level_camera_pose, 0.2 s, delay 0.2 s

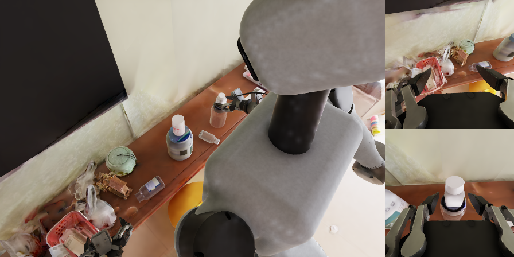R 145 816 754, -57 50 65, 75 0 66, 73. L -279 747 148, -46 59 66, 82 0 57, 100. Camera 995, 0 81 58, 100 0 0
R536704439443550565575500566073 L430687287454559566582500557100

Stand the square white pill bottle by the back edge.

R536705439443550565575500566019
